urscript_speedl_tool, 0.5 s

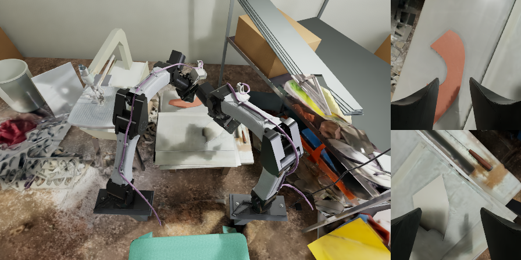R 148 745 477, 45 81 38, 67 -2 -74, 86. L -5 783 649, 62 76 20, 36 -5 -93, 43. Camera 879, 2 86 51, 100 -2 0

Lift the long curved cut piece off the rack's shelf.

speedl(in_tool([0.062, 0.099, -0.020, -0.11, 0.01, 0.10]), a=5) # right
rq_move(70) # right
speedl(in_tool([-0.002, 0.007, -0.020, 0.05, 0.21, -0.30]), a=5) # left
rq_move(52) # left
